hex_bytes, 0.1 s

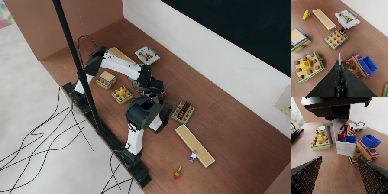R 18 983 674, -38 28 88, 92 1 40, 82. L -18 927 789, -3 68 73, 99 -6 9, 4. Camera 1070, 0 81 59, 100 0 0

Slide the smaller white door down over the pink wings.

80080080080080080018685680A7E57DC8387E6FFF
